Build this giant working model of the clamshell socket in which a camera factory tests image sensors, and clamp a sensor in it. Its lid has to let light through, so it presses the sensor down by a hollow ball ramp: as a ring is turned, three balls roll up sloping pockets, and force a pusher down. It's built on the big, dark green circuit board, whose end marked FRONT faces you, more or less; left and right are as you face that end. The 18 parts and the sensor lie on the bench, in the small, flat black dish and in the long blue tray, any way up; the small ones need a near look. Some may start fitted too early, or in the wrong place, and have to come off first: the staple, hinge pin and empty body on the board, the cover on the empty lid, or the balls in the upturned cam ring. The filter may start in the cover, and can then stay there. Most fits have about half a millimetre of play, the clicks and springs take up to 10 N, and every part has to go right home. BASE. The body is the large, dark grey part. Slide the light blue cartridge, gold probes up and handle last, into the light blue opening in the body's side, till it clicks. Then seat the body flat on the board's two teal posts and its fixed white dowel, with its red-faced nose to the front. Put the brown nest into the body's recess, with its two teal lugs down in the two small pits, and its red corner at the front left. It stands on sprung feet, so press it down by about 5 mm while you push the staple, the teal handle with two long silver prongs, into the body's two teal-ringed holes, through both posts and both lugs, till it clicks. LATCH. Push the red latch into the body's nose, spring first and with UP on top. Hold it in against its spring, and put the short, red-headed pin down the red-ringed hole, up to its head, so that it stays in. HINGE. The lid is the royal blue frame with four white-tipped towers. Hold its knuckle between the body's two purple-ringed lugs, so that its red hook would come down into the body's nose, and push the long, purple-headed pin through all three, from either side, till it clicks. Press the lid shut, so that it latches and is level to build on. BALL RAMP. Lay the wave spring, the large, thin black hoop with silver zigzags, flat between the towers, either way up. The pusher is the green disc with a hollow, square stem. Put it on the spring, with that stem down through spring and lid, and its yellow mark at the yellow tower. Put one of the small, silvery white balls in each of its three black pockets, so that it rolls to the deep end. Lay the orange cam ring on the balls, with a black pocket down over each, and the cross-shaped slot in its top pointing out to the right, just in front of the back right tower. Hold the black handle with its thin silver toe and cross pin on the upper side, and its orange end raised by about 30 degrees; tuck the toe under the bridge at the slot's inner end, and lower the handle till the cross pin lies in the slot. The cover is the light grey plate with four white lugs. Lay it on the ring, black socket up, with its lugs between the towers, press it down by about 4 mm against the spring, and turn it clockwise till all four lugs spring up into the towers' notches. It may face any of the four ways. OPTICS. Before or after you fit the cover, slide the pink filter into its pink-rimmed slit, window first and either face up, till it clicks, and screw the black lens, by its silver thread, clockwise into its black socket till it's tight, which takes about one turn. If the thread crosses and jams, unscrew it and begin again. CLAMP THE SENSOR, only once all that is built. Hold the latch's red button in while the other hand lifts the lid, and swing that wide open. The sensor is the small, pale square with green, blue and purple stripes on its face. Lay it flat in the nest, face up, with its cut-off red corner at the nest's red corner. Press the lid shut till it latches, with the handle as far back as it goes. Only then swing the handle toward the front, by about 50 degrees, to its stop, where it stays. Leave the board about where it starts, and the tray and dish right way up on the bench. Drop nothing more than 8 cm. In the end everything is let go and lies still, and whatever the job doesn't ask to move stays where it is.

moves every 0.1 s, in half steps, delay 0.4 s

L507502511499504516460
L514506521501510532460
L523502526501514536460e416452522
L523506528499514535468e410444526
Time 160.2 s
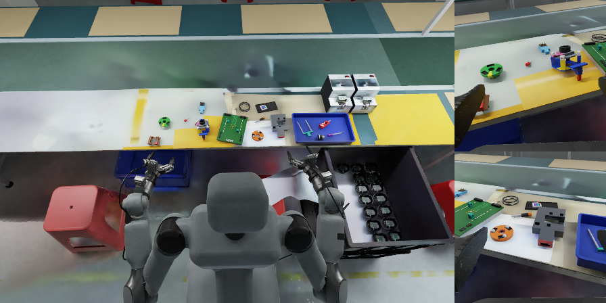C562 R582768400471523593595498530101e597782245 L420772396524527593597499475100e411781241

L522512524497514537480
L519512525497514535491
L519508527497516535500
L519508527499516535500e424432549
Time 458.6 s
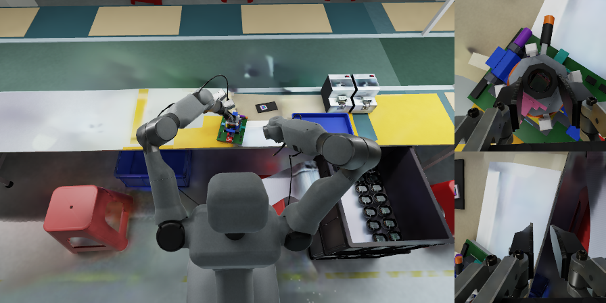C562 R561773420515590541527537411020e585647329 L506787458546586523543500410033e433684367

L499500491499510502490
hold
L499504497
L499504497e511494499
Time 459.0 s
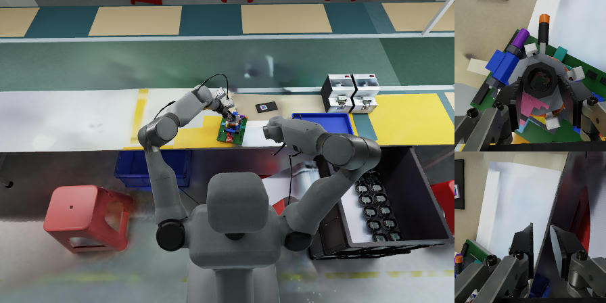C562 R561773420515590541527537411020e585647329 L505787459548586518535500406033e432688369

L500500500
L500498500
Le487508500
Le487508500
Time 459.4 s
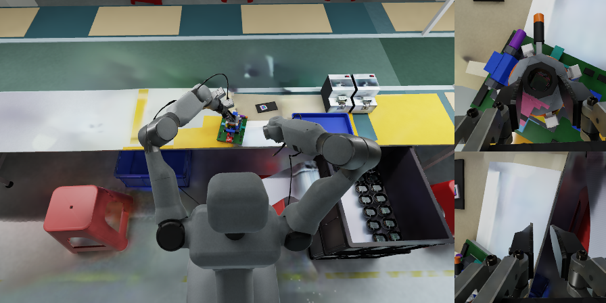C562 R561773420515590541527537411020e585647329 L505786459549586517533500405033e433688369

hold
hold
hold
hold
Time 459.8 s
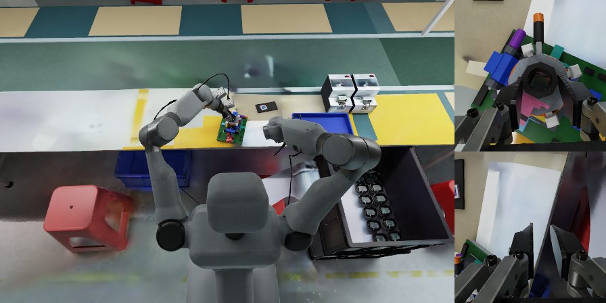C562 R561773420515590541527537411020e585647329 L505786459548586517532501405033e433688369

hold
R500500500500500500518 L500498500500500500514
R500500500500500500518 L500498500500500500508
R500500500500500500512 L500498500500500500505
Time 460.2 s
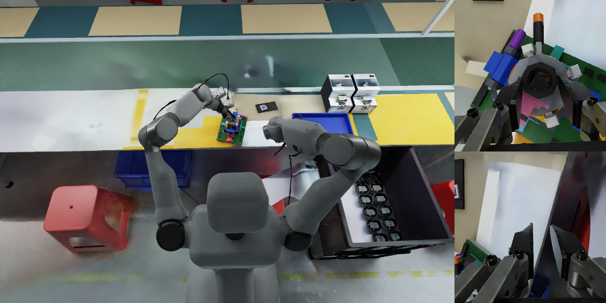C562 R561773420515590541527537411020e585647329 L505786459548586517532500405033e432688369

L499498502
hold
hold
hold
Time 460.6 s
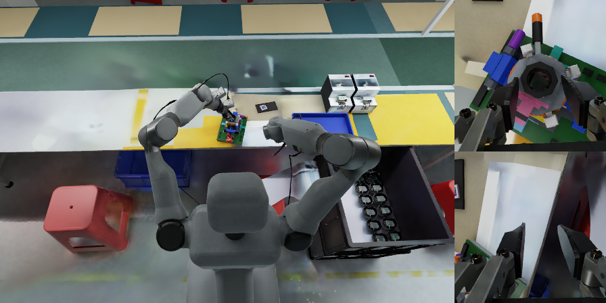C562 R561773420515590541527537411036e585647329 L505786458548586516532500405041e432688369

R527510508494502500500 L484476497
R553520517490506499500 L471452491
R568522523492508498500 L467440492
R567524521492508500500 L483464495
R569524520490508499500 L495490496
R567522521492508500500 L499502496e487508500
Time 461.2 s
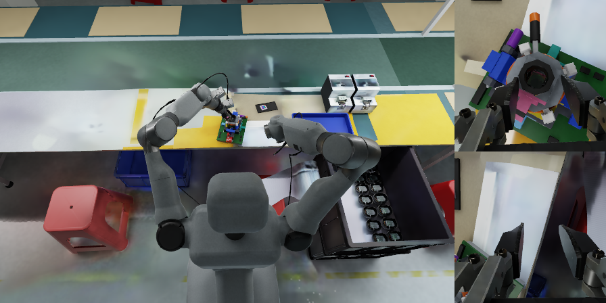C562 R564774421515591539527534410037e585648330 L504784457548586516532500405041e432687368

R564522522492508500500 Le487510500
R569526522490508497500 L504500499
R567524521490508497500
R567524519490508499500
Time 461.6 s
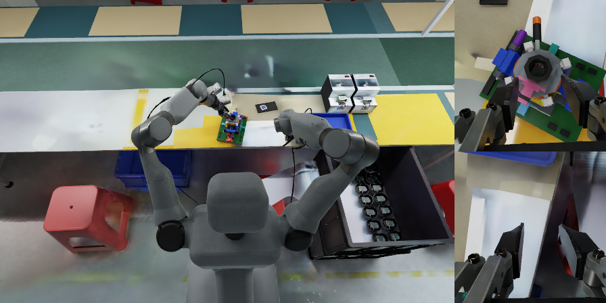C562 R577779425517593532523527407037e587651334 L500777457548586517532501405041e429683366

R571522522490508497500
R569522522492508498500
R566524523492508498500
R571524522490508497500e499532537
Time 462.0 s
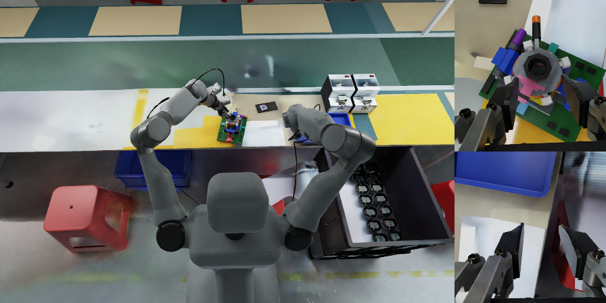C562 R589784428520595524519520404037e589656340 L500777457548586517532500405041e427684366

R567524521490506497500
R569522522492508498500
R567522521492508498500
R565520518492508498500
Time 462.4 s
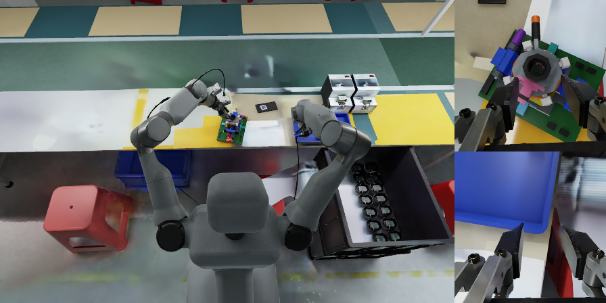C562 R602789432522596516514513402037e590662347 L500778457548586516532500405041e427684366

R541512515496504499500
R534510513497504497500
R533512508494504498500
R532512510
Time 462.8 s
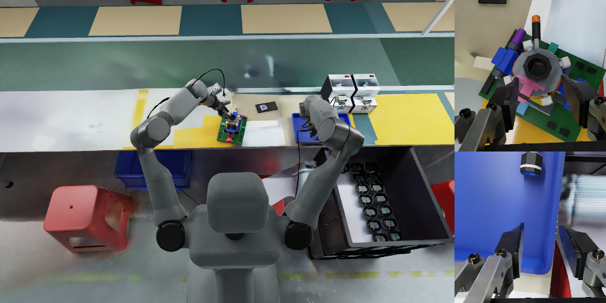C562 R616794436524597507510505401037e591670354 L500778457548586517532500405041e427684366

R529508509498504499500
R523508505
R517508505498502499500
R518506503
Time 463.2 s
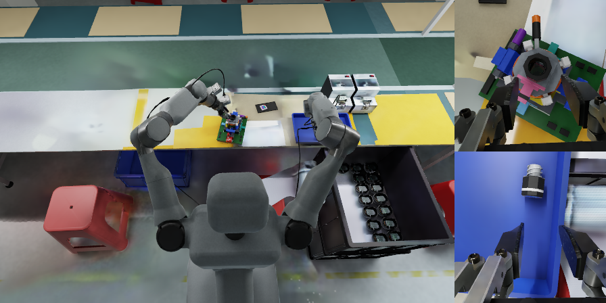C562 R622796438525597505508503400037e591675357 L500778457548586517532500405041e427684366

R518506503498502499500
R516506503
R514506502498502499500 Le492506500
R508502500 Le492506500
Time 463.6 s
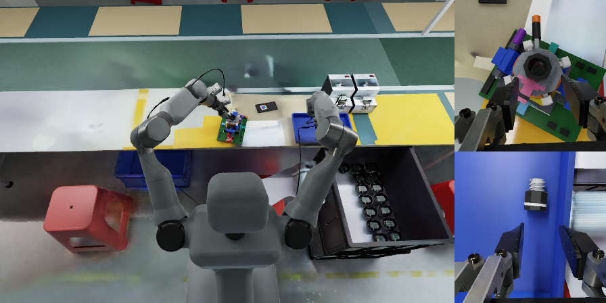C562 R626797440525597503506501400037e592678359 L500778457548586517532500405041e427684366

R504500501
hold
hold
hold
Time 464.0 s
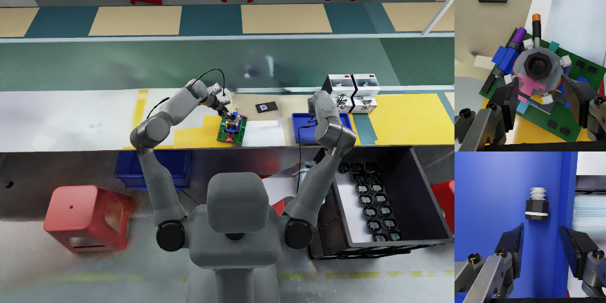C562 R628798440526597501505500400037e592680361 L500778457548586516532500405041e427685366

R505522504500508487500
R508538507499512477500
R501542504498510480500
R508530500499506491500
R512522502
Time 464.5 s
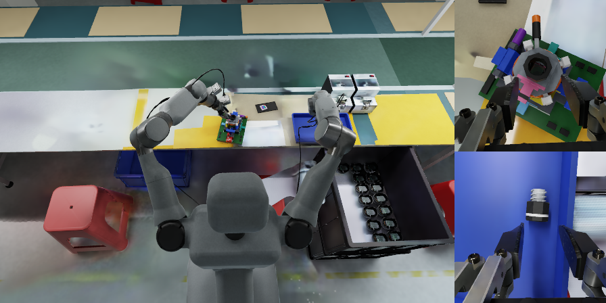C562 R629798441528596501504500400037e591681361 L500777457548586516532500405041e426685366

R512518502
R509516499
R509514499
R508514500
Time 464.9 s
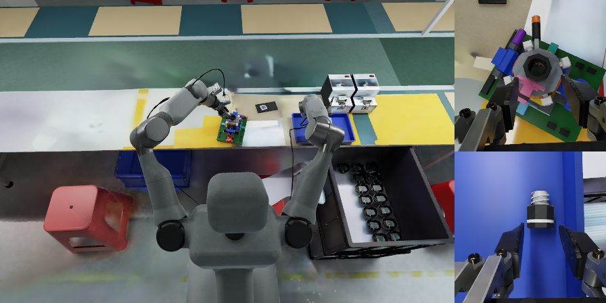C562 R630806441538593498498499400037e586687367 L500777457548586517532500405041e426685366

R508514500
R506512500
R504506501
hold
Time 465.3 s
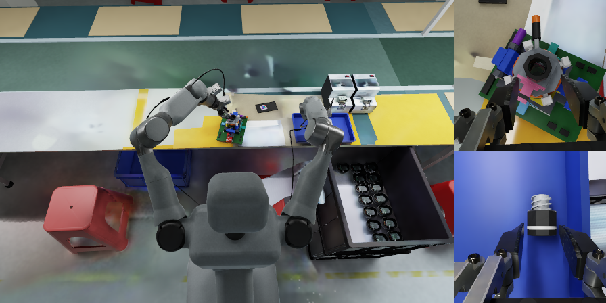C562 R631809441538593498498499400037e586689367 L500777457548586517532500405041e426685366

hold
hold
hold
R500502500500500500477
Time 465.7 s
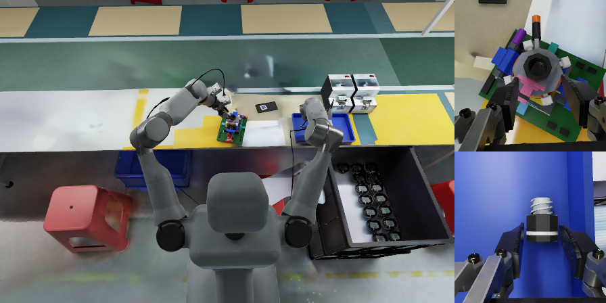C562 R632811441538593498498499400037e587690368 L500777457548586517532500405041e426685366

R500502500500500500477
R500500500500500500485
R500500500500500500487
R500500500500500500487
R500500500500500500487
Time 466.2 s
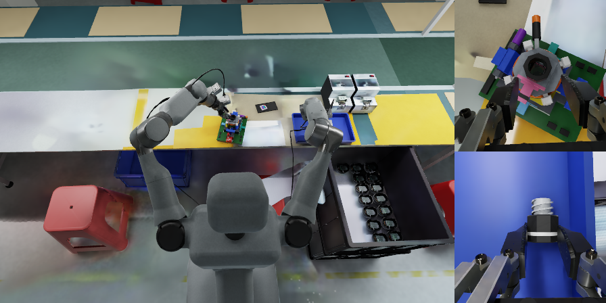C562 R632811441538593498498499400029e587690368 L500777457548586517532500405041e426685366

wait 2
R499470504 L477500495
R500440508 L451500489
R502422515 L439498487
R503448511 L465498491
R483456507502498507490 L466498489
R464452501499498516490 L453498483
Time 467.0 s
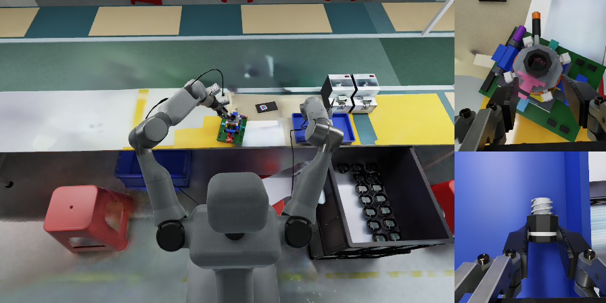C562 R632808441537593497497498400028e587689367 L497778456548586517532500405041e425685365

R455438509500500521490 L437498487
R474460511500500513490 L463498491
R467468511502498513490 L466498489
R448468505498498518490 L454498486
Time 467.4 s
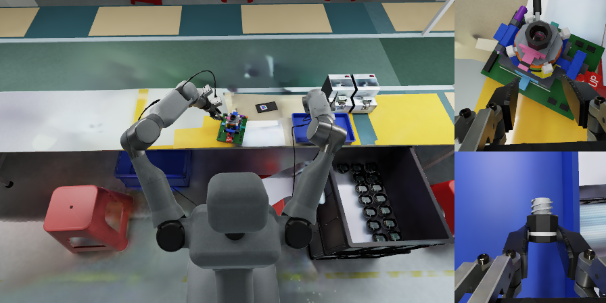C562 R629797442534594498498498400028e587684365 L488778454548586517532500405041e419684362

R440456511500500521490 L439498487
R463470511502500513490 L465498491
R461476511502500513490e492492500 L466498489
R443476507498500518490e489494501 L454498486
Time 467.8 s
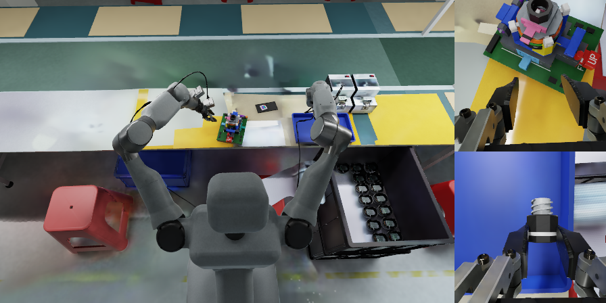C562 R621789443522598497499497400028e589680362 L479778452548586517532500405041e413683359

R438468510498498518490 L437498487
R462478509500498513490 L463498491
R458484508502500513490 L489498496
R441482509500500519490 L503498497
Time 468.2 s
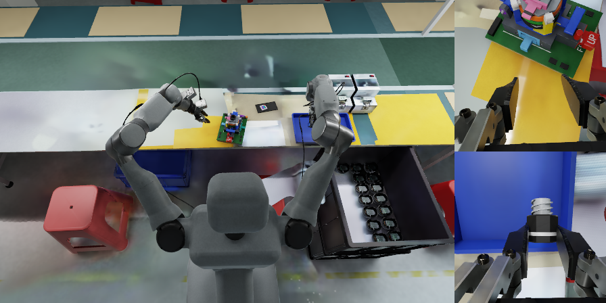C562 R610783445509600497500497400028e589679361 L469777450548586516532500405041e408682356

R430478509499498523490 L503498499
R457486510500500513490 L503498499
R460490508500500513490e487502507 L503498499
R439488506498500520490e487504508
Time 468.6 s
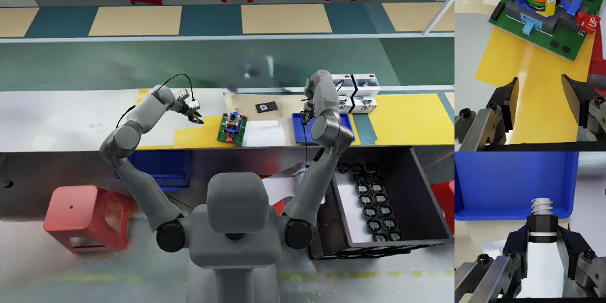C562 R600779446497600497501497400028e588679361 L463778449548586517533500406041e404682353

R435486507498498520490
R462492507500500513490
R458492508500500513490
R439490508500500519490
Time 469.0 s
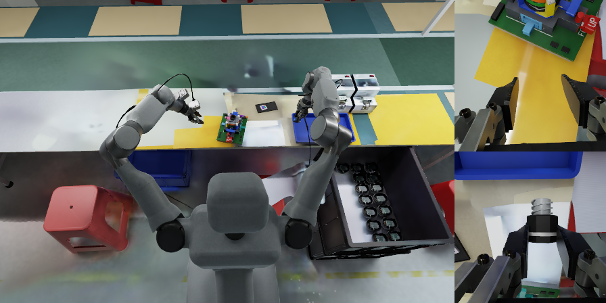C562 R586775448482598496502496400028e588680362 L463777449548586517532500405041e404682353

R426490508499500523490
R456494505500500515490
R458496506500500515490
R441492509500500521490
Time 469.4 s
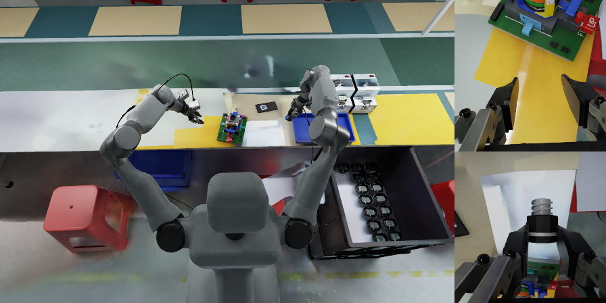C562 R577774450472596496502496400028e587681363 L463777449548586517532500405041e404682353

R428494509499498523490
R456496505500498513490
R455496505500500513490
R435494507500500521490
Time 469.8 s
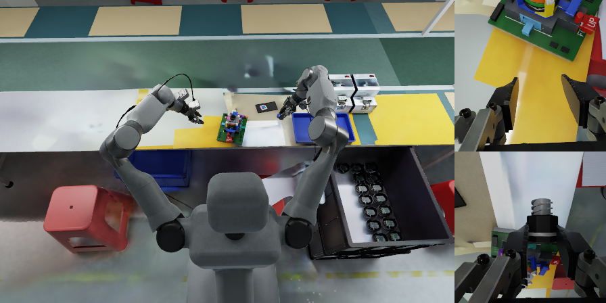C562 R566772451459591496503497400028e588684364 L463777449548586517532500405041e404682353

R427498506499498525490
R457502503498500514490e491514510
R456498505500500513490e489510509
R441498507501498517490
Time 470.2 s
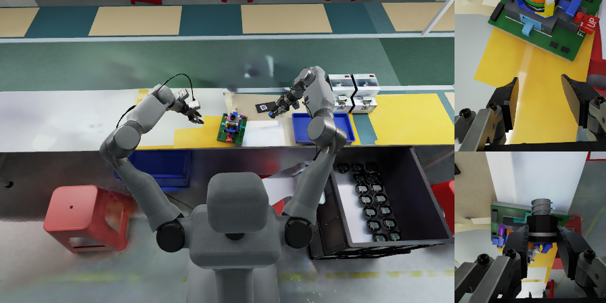C562 R554770453447585496504497400028e588687366 L463777449548586517532500405041e404682353

R427500506499498523490
R453504504498500514490
R455502505500500515490
R436496509500500519490
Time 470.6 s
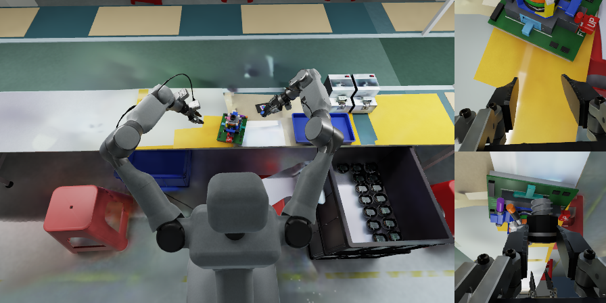C562 R543769454437577496504498400028e587690368 L463777449548586517532500405041e404682353

R427502506499498523490
R453504504500498515490
R455506505500500515490
R438500510502500521490
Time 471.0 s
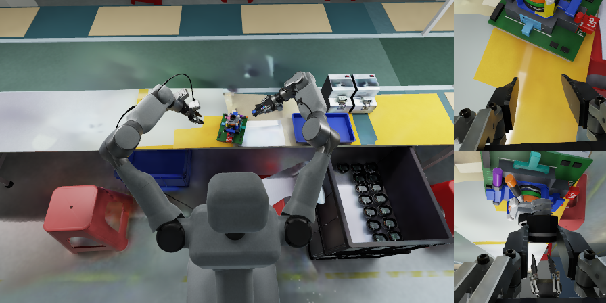C562 R531769456427568495505498400028e586695370 L463777449548586517532500405041e404682353

R432506504500498521490
R455506503500500515490
R465504504500500515490
R467504504502500515490
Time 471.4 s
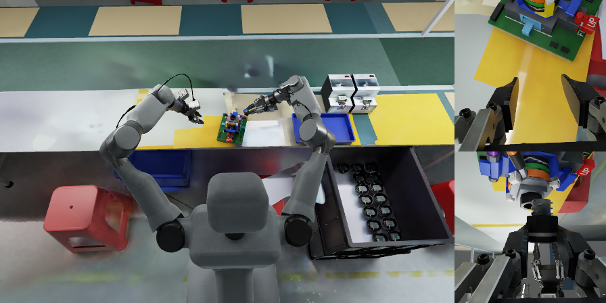C562 R520769457418557495505499400028e584700372 L463777449548586517532500405041e404682353

R468510502500498513490
R470506501500498513490
R476504503501500511490e501528503
R483504501500500508490
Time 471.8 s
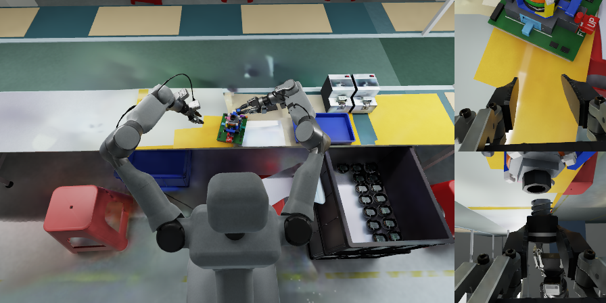C562 R511770458412547495505500400028e582706374 L463777449548586517532500405041e404682353

R487498502500500506490
R494506500
R496510499
R496514499
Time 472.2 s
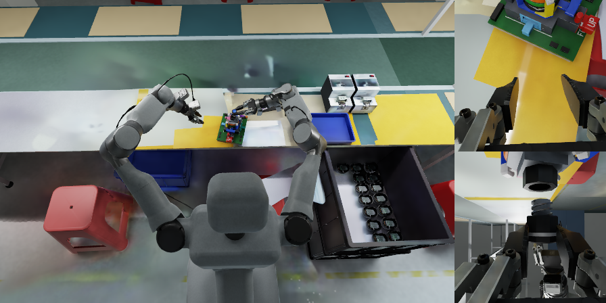C562 R505771459408540495506501400028e581712375 L463777449548586517532500405041e404682353

R496512499
R496504499
hold
hold
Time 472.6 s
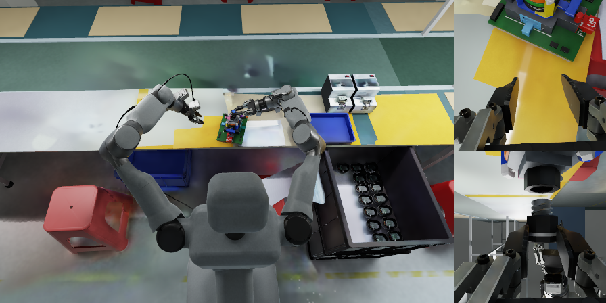C562 R505773459408538495506501400028e581714375 L463777449548586517532500405041e404682353

hold
R496500501501500503490
R494502500503498505490
R497504497
R498504499
R500502500
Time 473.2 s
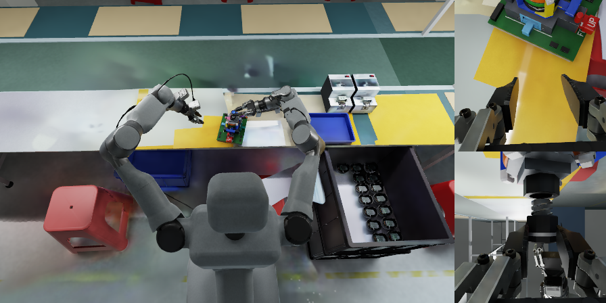C562 R504774459408538495506501400028e581715376 L463777449548586517532500405041e404682353

R500506500
R499508497
R499506497
R498506499
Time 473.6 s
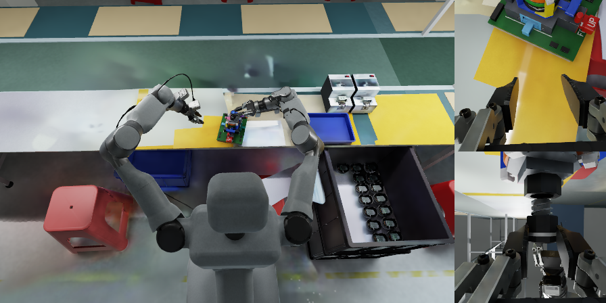C562 R504774459407536495507502400028e581717376 L463777449548586517532500405041e404682353

R500508500
R499506497
R499506497
R501506498
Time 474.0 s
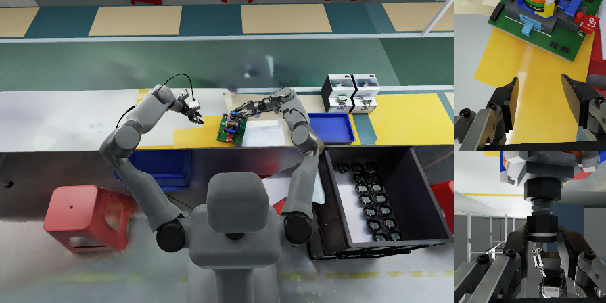C562 R504775459407536495507502400028e581717376 L463777449548586517532500405041e404682353

R501506498
R501506498
R499506497
R499504497
hold
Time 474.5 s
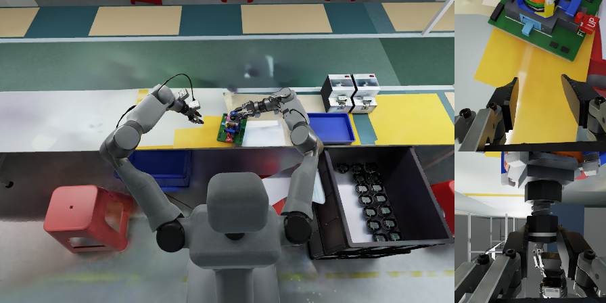C562 R504776459407536495506502400028e580718376 L463777449548586517532500405041e404682353

hold
hold
R501504498501512498490
R503506499501524496490
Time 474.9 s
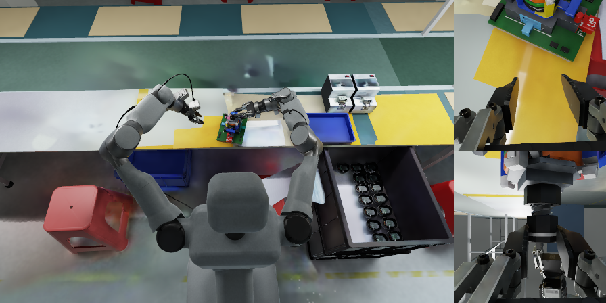C562 R504776459407536495507502400028e581717376 L463777449548586517532500405041e404682353

R504502493499530497490
R502502494498534499490
R502504492498536499490
R502504492498536499490
R504504493498536499490
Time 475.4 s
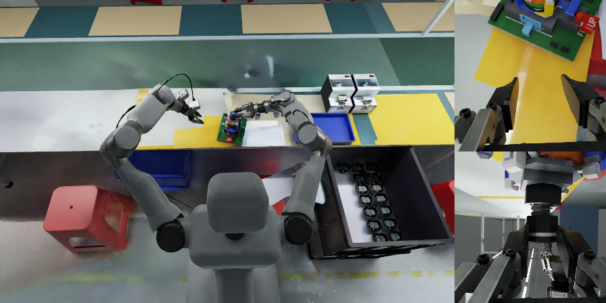C562 R504777459408537509492503400028e589708372 L463777449548586517532500405041e404682353

R504504493498536499490
R504504493498536499490
R502504494497536501490
R502504494497536501490
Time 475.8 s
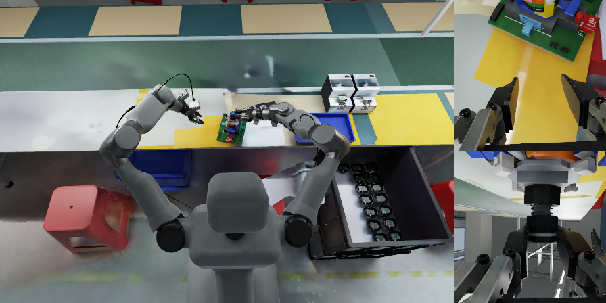C562 R504777460412537531468503405028e597698365 L463777449548586517532500405041e404682353

R502504492498536499490
R502504492498536499490
R500504494498534499490
R496504492498534499490
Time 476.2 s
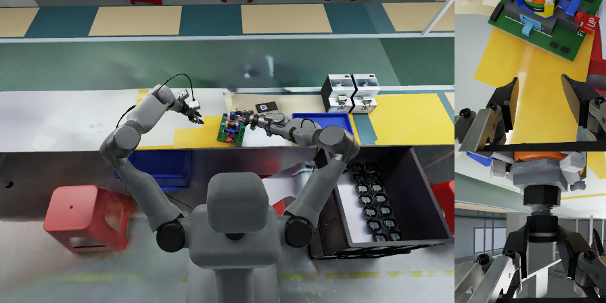C562 R504777460424536553444503418028e601692361 L463777449548586517532500405041e404682353

R496504492498534499490
R496504492497534501490
R496504492497534501490
R496506492498534499490
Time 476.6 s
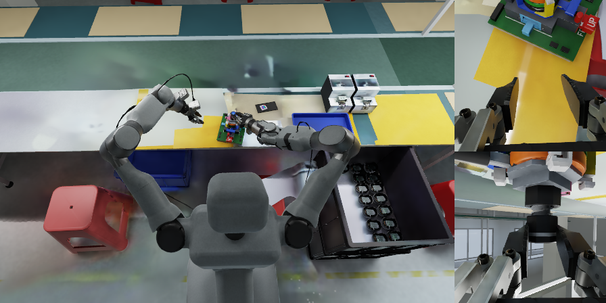C562 R505777460444537574421503439028e598688361 L463777449548586517532500405041e404682353

R494504494500534500490
R494504494500534500490
R495506494497534501490e458532529
R494504498497534501490e461542530
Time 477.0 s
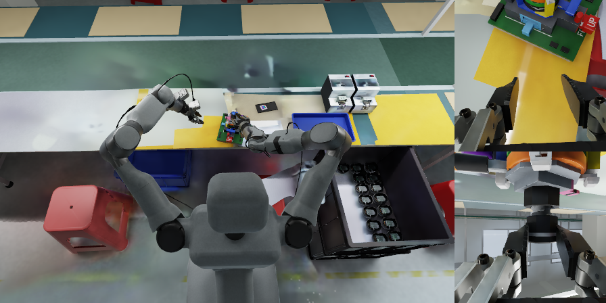C562 R506777460463537585409502459028e591687364 L463777449548586517532500405041e404682353

R496504499497536501490
R494502500499536502490
R495500503500536500490e444542524
R495500503500520500490e476536516
